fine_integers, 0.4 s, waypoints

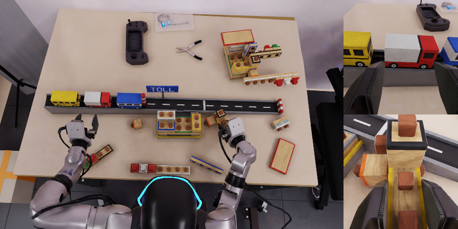R 365 -190 46, 77 39 -50, 45 -90 0, 31. L 331 308 144, 97 2 -26, 2 -100 0, 51. Camera 49 -6 985, 34 2 -94, 6 -100 0
36460,-19047,4593,-24728,-5790,-14210,3112,33075,30843,14391,-24834,-311,-19039,5125

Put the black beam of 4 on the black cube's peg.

36330,-19429,7325,-24762,-5369,-14726,0,30324,30638,12647,-26604,2809,-17122,5130
